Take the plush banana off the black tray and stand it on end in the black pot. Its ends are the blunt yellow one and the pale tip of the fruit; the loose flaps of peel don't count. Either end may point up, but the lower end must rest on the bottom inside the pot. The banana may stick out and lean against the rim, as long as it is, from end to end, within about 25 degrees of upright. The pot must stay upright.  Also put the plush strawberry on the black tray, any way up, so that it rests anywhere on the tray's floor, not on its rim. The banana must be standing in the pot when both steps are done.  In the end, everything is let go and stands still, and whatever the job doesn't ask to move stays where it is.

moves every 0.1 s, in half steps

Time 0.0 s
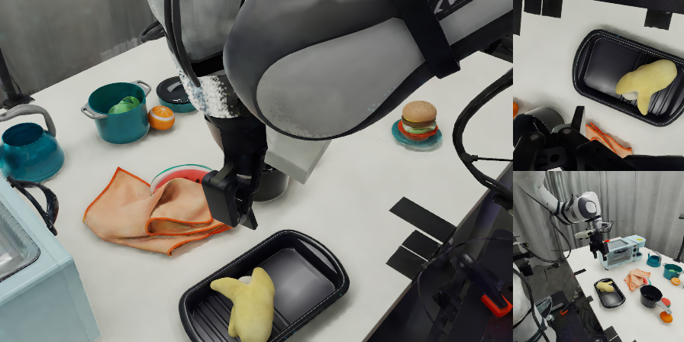C543 R503605351519597517448525418088e594490308

R499506497499490496481
R499510496499480491481
R496518492499466485484
R496524494499454480495
R494526493499448478500
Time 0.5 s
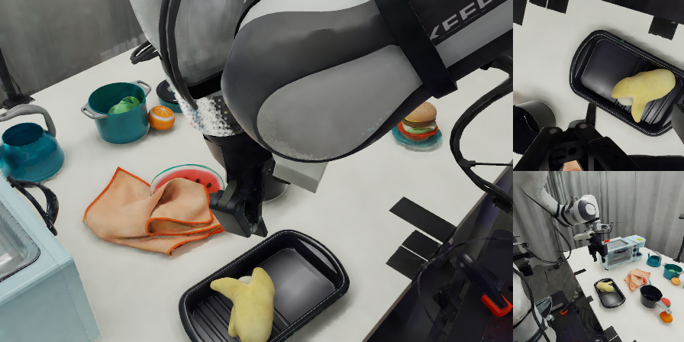C543 R503608350522596519463526411069e592490309

R491526495498446476500
R489524494498446476500
R489522496498446476500
R489522496499444474500
R489520496499444474500
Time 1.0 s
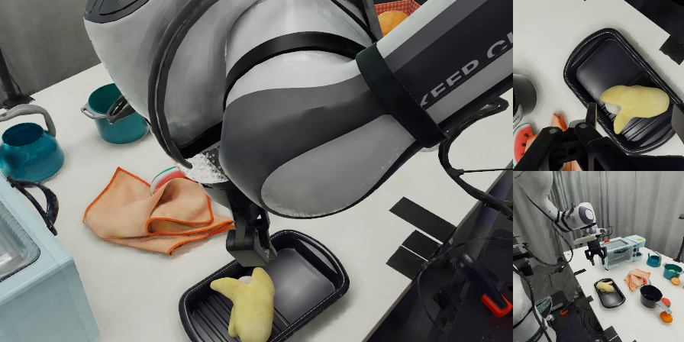C543 R503614348527593526498528404069e587491312

R489520496499444474500
R489520496499446474500
R489522496499446474500
R488522498501446475500
R488524498501446475500
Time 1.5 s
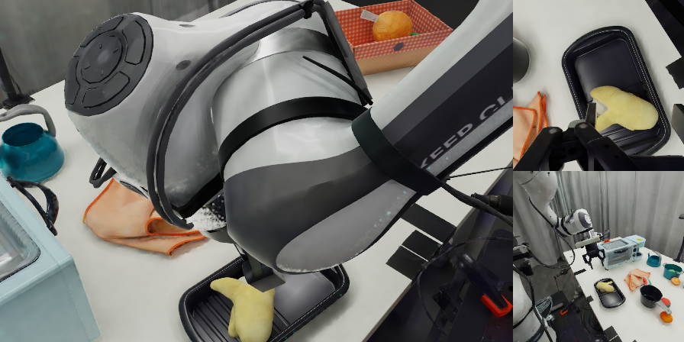C543 R502620346529589535534525409069e581492314

R489524496501446475500
R487524495499446474500
R487526495499444474500
R484528496498444476500
R484528496498444476500
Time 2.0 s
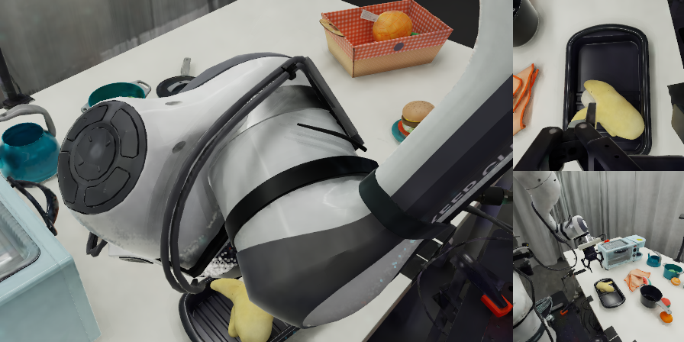C543 R502625344529585543562518424069e576493315

R482530496497446478500
R483532494497446478500
R486536493499444478500
R486538493499444478500
R488538491497444478500
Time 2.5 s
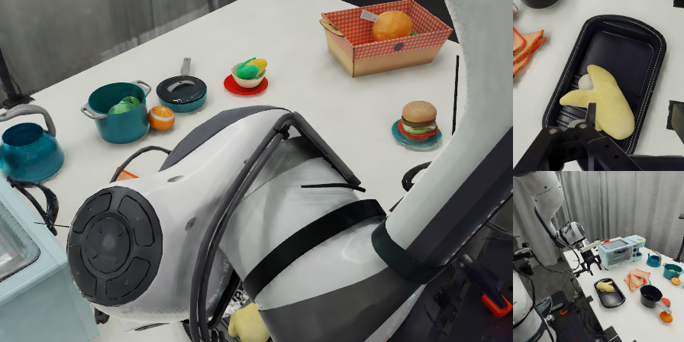C543 R500631343525582552586506449069e571495316

R488538491497444478500
R488538491497444478500
R488538491497446478500
R489528494497460484500
R489524494498466487500
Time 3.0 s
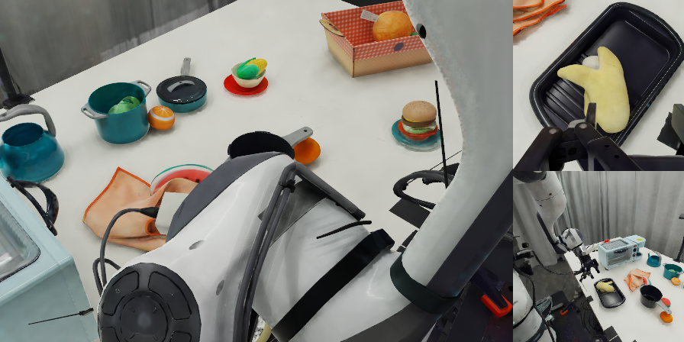C543 R499639341518580558598492480069e566497318

R489520496498468489500
R489520496500468489500
R491518495500472489500
R491518495499474491500
R491518495499474491500
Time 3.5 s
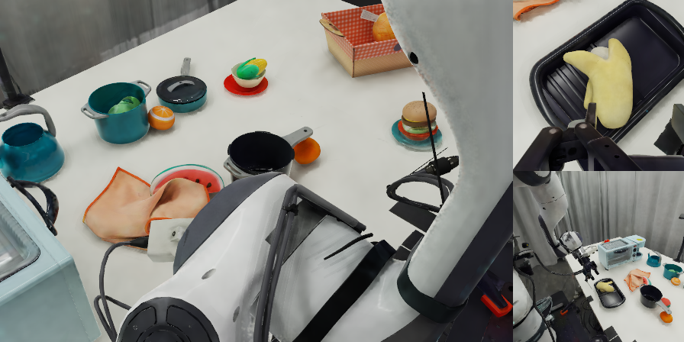C543 R498643340514579560599486495069e563499319

R491516497499474491500
R492512497498480493500
R492506497499486496500
R492502499499492497500
R492498499500494500500
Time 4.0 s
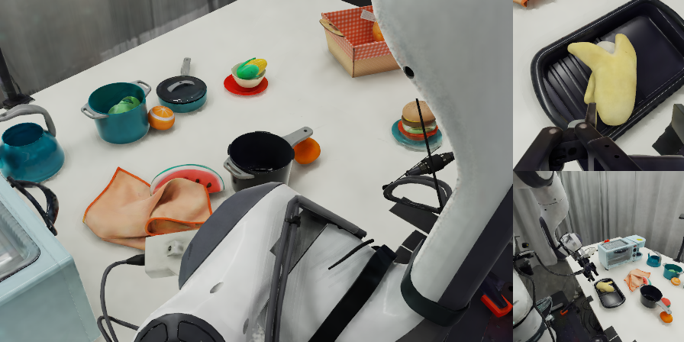C543 R498645339512579560598482503069e562500319

R492498499500494500500
R492498499500494500500
R494498500
R496498501
R497498501
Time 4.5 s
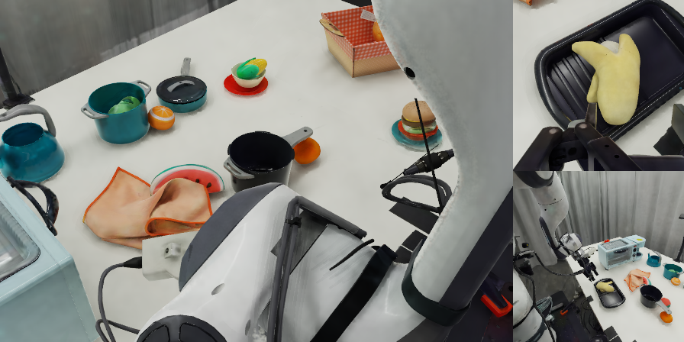C543 R498645339511579560598482505069e562500319

hold
hold
R502522513
R504546525
R504548523
R507560526
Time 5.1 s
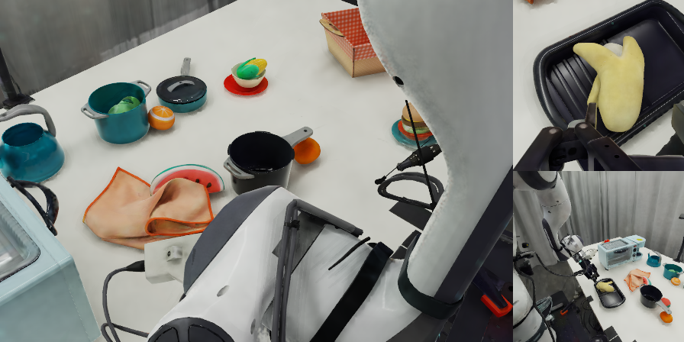C543 R498648342510578561598481508069e559501321

R506562524499506502500
R503558522499506504500
R499554519499506504500
R498546516499506504500
R496540516499506504500
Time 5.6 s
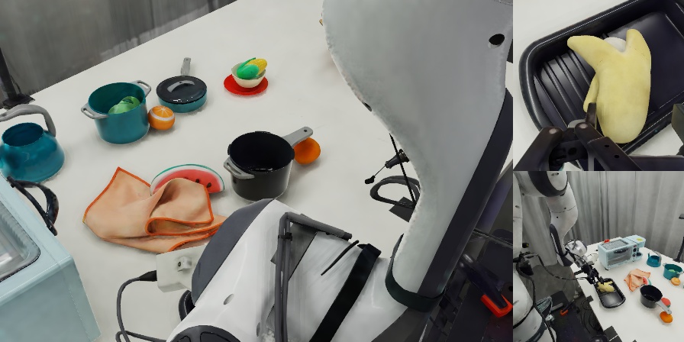C543 R499656345510579561598481509069e554505324

R496530511501508504500
R497526509501508504500
R497526509501508504500
R497526509501506504500
R498528512501506504500
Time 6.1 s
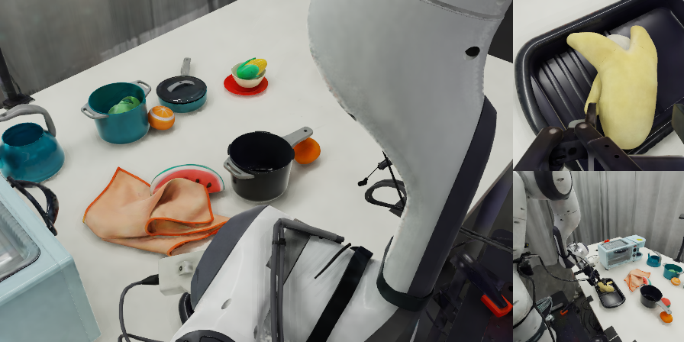C543 R499659346510579561598480509069e551507326

R498526510499506504500
R497522508499508504500
R496516505501508504500
R496512505500506506500
R497510503500506506500
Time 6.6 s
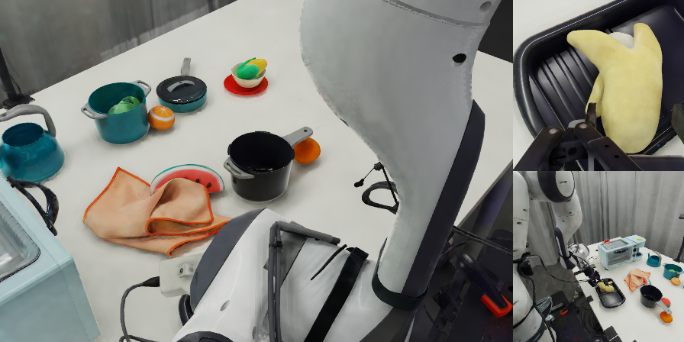C543 R499662347510579561598480509069e550509326

R499510504501506504500
R499508502499506504500
R499506502499504502460
R499504502499502502460
R499502502500500500460
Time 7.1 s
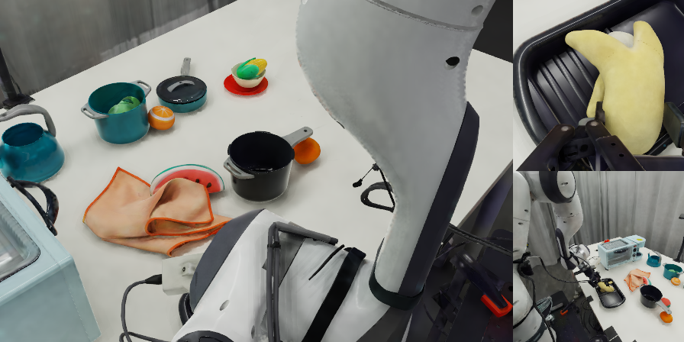C543 R499663347510579561598483506055e549509327

R500500500500500500460
R500500500500500500460
R500500500500500500460
R500500500500500500460
R500500500500500500460
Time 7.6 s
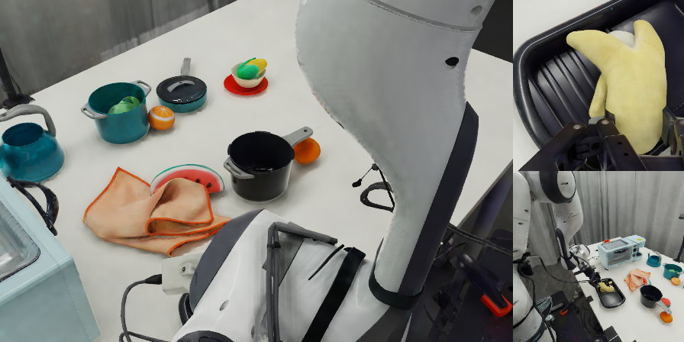C543 R499663348510579561598483506041e550509327

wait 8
R501472503495504502490
R501442504490506503490
R502400513480514508490
R506362524473516509490
R513350539468520512490
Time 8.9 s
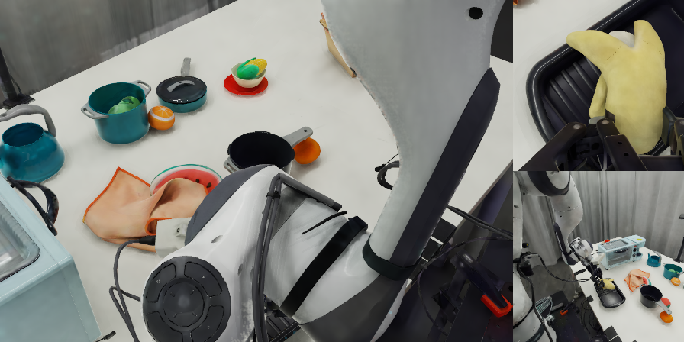C543 R496656349512584553599487500041e555505328

R522352551467520515490
R528376557464520517490
R530398558464520517490
R527422561462522516490
R523438564462522516490
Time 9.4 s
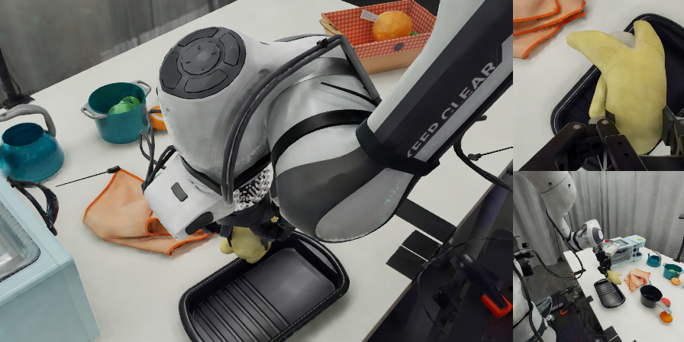C543 R497634363509596527598496482041e576494323

R518448566462522518490
R514456567462520518490
R507458569462520518490
R501458568461520520490
R501460568460520517490
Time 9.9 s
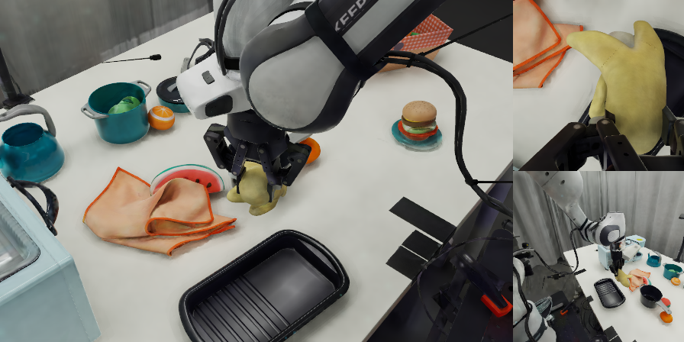C543 R499627379498600503593503464041e580493325

R499466566456520516490
R495472566456520516490
R488478568453520517490
R485486569453520519490
R482488572452520521490
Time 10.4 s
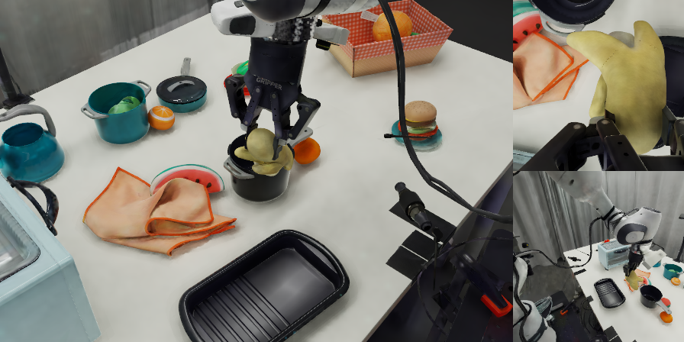C543 R501623393488598483586502448041e580495333

R479492575452520521490
R477494575454518521490
R473494550463510519490
R472496543468506518490
R469494533472506518490
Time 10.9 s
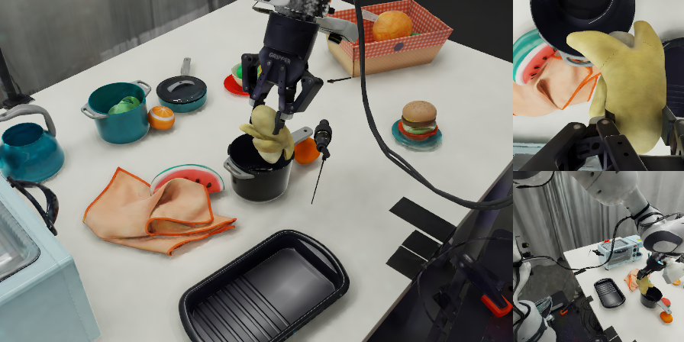C543 R502624409475590464576496435041e577502348

R470490530472504518490
R473488526475504516490
R477486517479500516490
R477486511484500515490
R477484504484498513490
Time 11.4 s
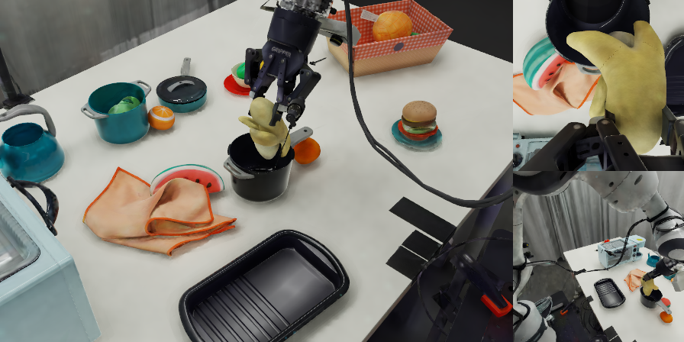C543 R501626416468585458572492431040e575507356

R476484502486498514490
R478482503486498514490
R479482505486498514490
R479482505486498514490
R478482501487496512490
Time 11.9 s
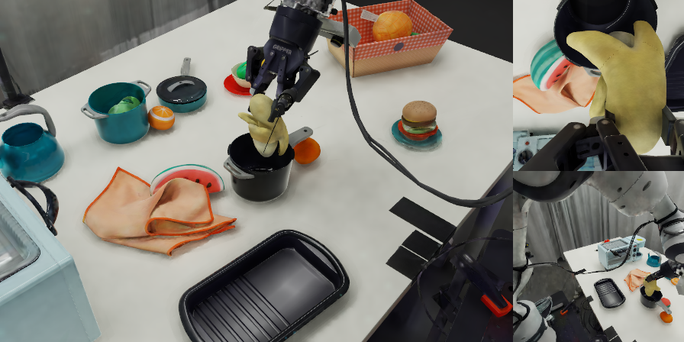C543 R501626419465582455570491429040e575510360

R479482494489494513490
R479480488491494512490
R480478486491494512490
R480476484494494511490
R480476484494494511490
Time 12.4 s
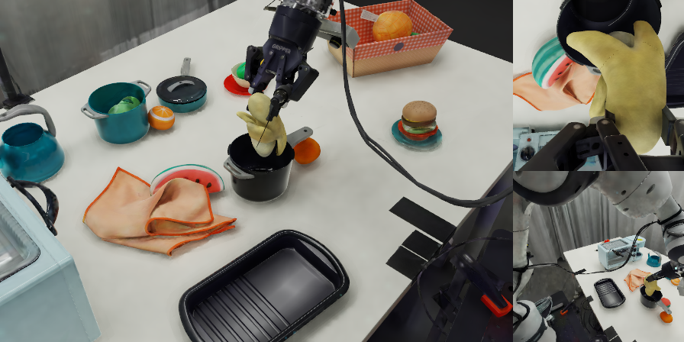C543 R500626420464581453570490429040e575511361

R485480488495494509490
R491488490496496505490
R496494494
hold
hold
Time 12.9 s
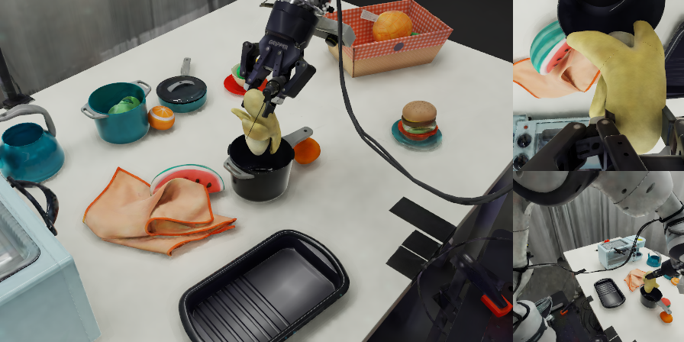C543 R498624418462578451572491431040e575511361

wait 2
R505524504502498501490
R511546506504496501490
R510570508
R507586509
R501568509
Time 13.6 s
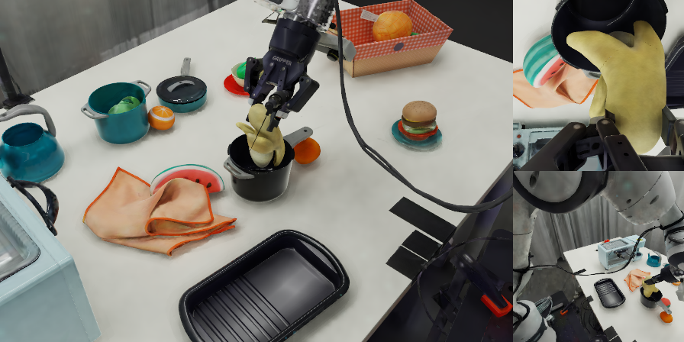C543 R500632418463578449573491433040e574514364

R497562508
R495552509
R494548511506502502490
R492534510506502502490
R490532509
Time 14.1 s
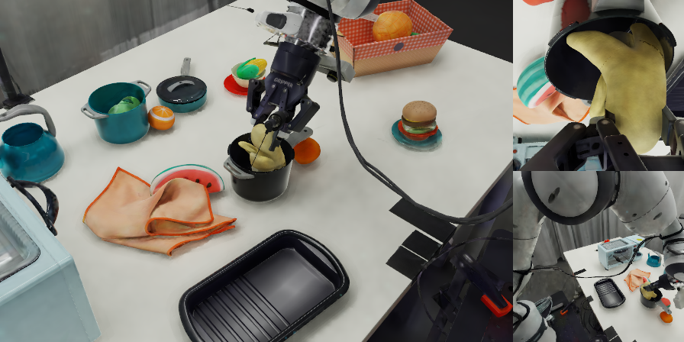C543 R501641418463578449574491433040e572518367

R490528509
R490526509
R490522509
R490520509
R488522509
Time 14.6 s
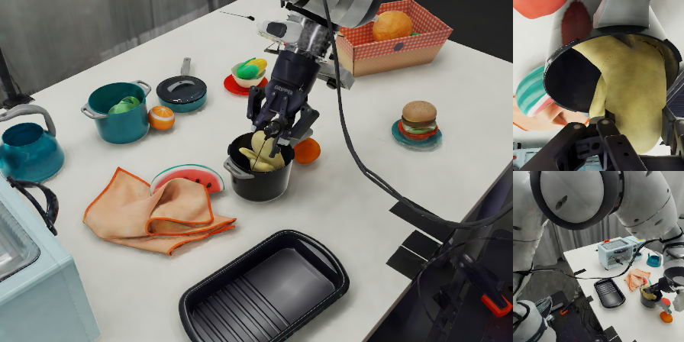C543 R501645418463578449574491433040e572520369

R488522509
R489524507
R489520507
R489514507
R489508507
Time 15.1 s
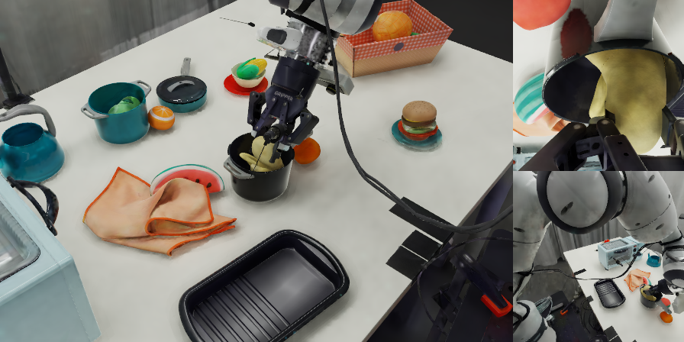C543 R501648418463578449574491433040e571521370

R489506507
R489504507
R490504505
R495504502
hold
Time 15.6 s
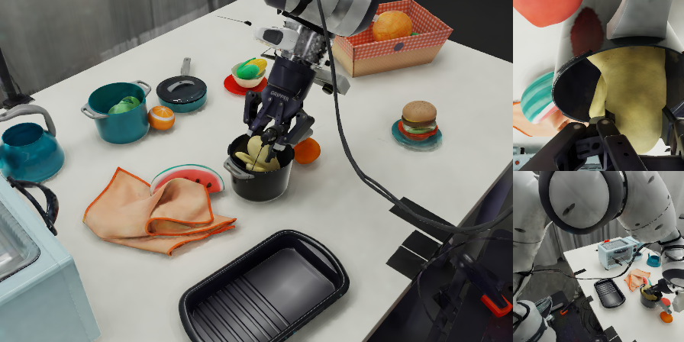C543 R499648419462579451573493432040e571521370

hold
R504500499
R504500499
hold
hold
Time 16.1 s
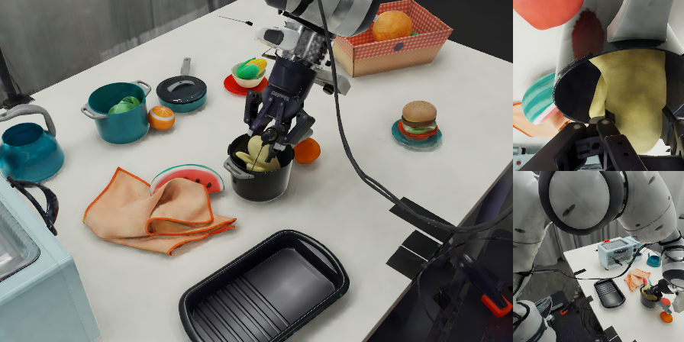C543 R500648420462579451573493432040e571522370

hold
hold
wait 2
R501500496501500498522
R501498496501500498522
R501498498500500500522
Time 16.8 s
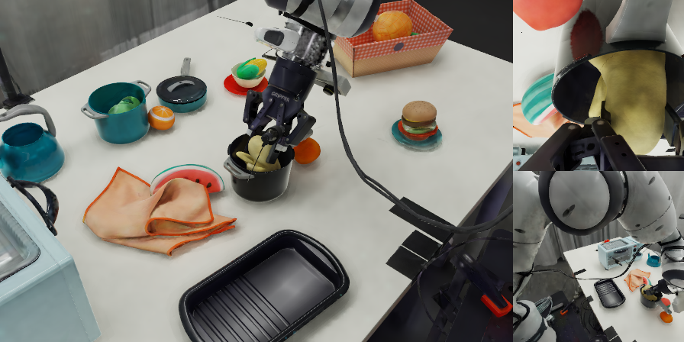C543 R500649419462579451573493432052e571521370

R501498498500500500515
R500496500500500500505
R499496502
R499496502
R499496502
R499496502
R499496502
R499496502
R499496502
hold
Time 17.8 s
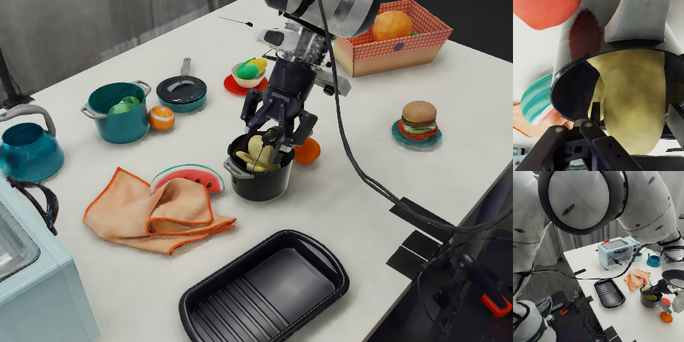C543 R500648419462579451573493432062e572521370

hold
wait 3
R506474513
R510450525
R514422543501494498500
R519402552501488496500
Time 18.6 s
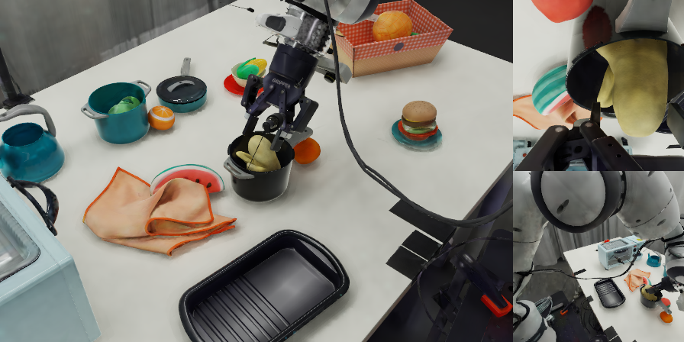C543 R500642424461579452573495432062e573520370

R518418556508476495507
R514444556513466494507
R507476550515458493505
R502498546517452494500
R496514545519448494500
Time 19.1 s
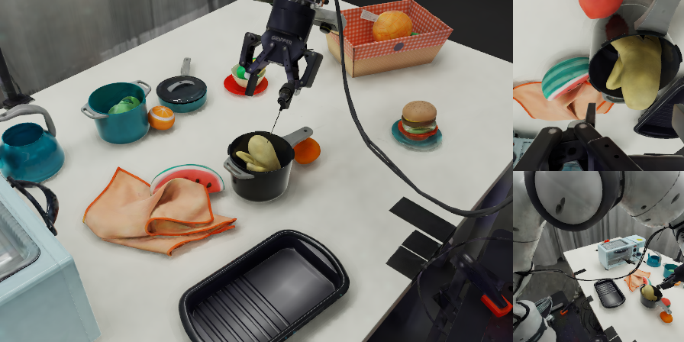C543 R502630433471584455584499445069e574519369

R492524546519446494500
R491528548519444494500
R491530548519444494500
R492536550519444494500
R494540551519444494500
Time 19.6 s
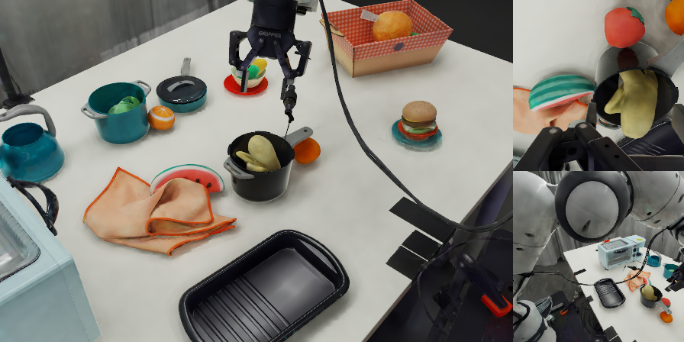C543 R501632442488592462597502476069e569526372

R494550547517448494500
R496554541515454495500
R496554535512462496500
R495546530510470497500
R494542528510476497500
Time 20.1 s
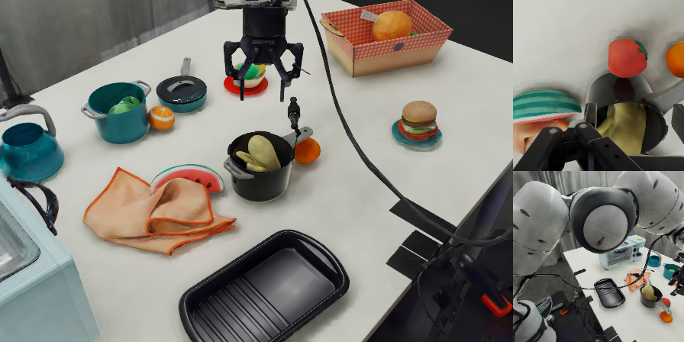C543 R501639447498595468600502498069e565532374

R495538526510480497500
R494536523510480497500e495534515
R494536521508482496500e496534516
R491536518506482500500
R493536519504486501500
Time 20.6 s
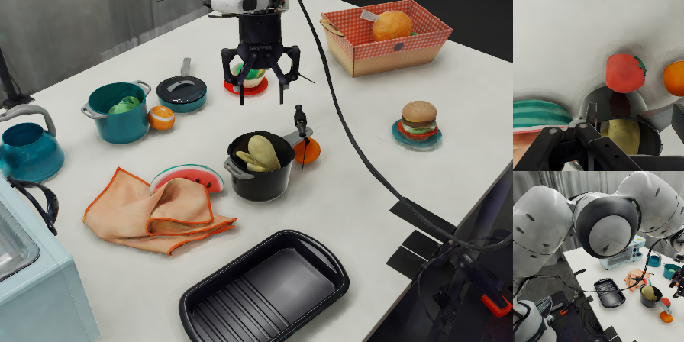C543 R501642449502596472600499505069e565534376

R494530517504488501500
R495524515502490501500
R493520512501492503500
R492518510501492503500
R493518508499492502500
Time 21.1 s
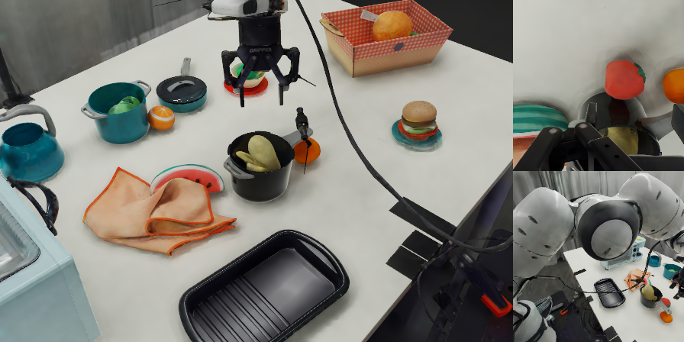C543 R501644450503596474600499508069e564536376

R493518506499492502500
R495516507
R496512505
R499506504
hold
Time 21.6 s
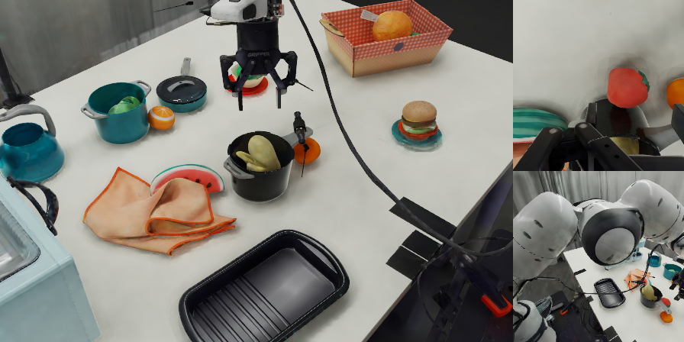C543 R500646451503596474599500511069e564538377

R501496498
R501494496
R502496494
R504496495
R504496495
R504496495
R504496495
R504496495
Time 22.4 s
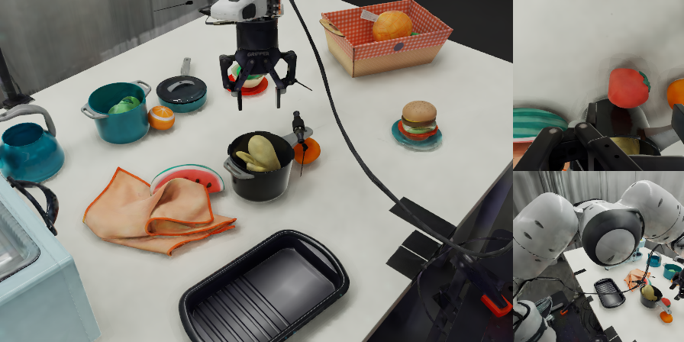C543 R500646451503596474599500511069e564539377

R503496497
R503496497
R503496499
R505520491
R508546484
R512568479
R509580480
R507578486
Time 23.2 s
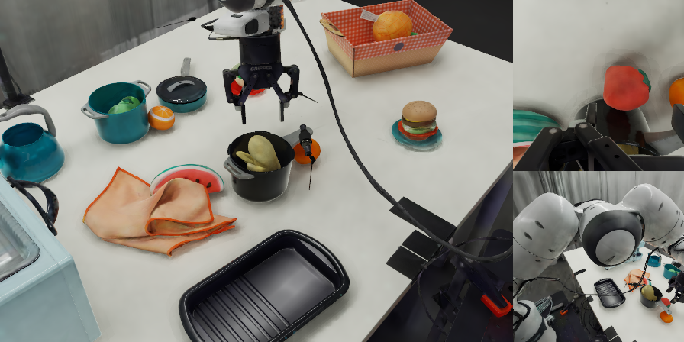C543 R502653447504596472599499511069e564539378

R503558492e514512514
R501550496506502502500e516512514
R496542499505504504500
R496540499505506504500
R494536500504506501500
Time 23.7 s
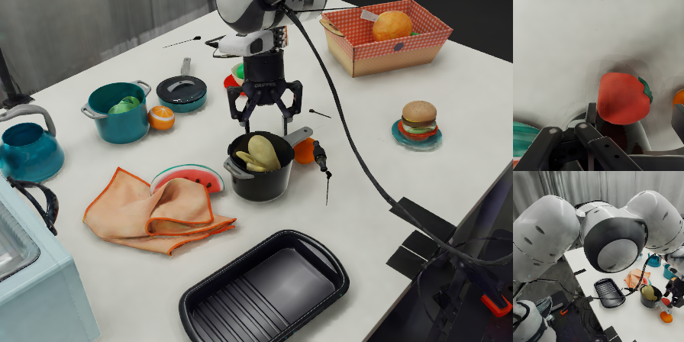C543 R504660446504596472599499513069e566540379

R492534499504506501500
R489534500506506502500
R489536500506506502500e510516512
R490538498506506502500e512518513
R490538498504506501500
